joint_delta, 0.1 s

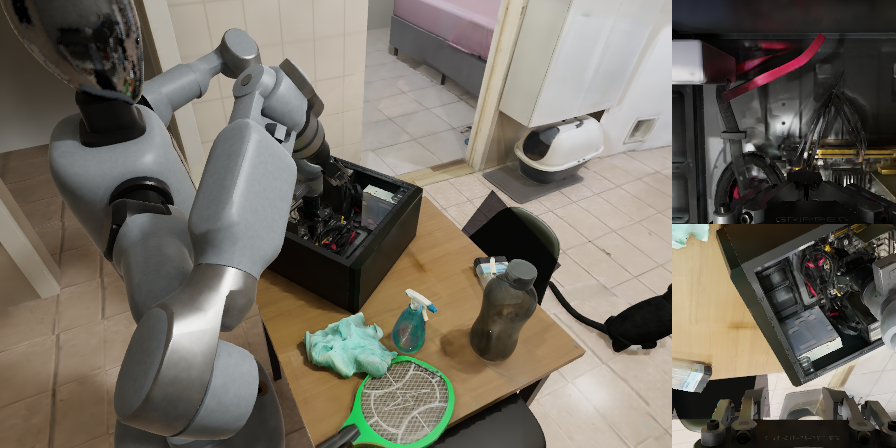R joints -96 -14 102 130 10 38 -69, 366 -172 497, 52 38 -77, -21 93 31, 47. L joints 149 60 -84 -103 -9 12 58, 403 97 78, 0 0 -100, -53 85 0, 0. Camera 73 -798 973, 31 68 -66, 91 -42 0

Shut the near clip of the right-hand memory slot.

L512506503508506501490500
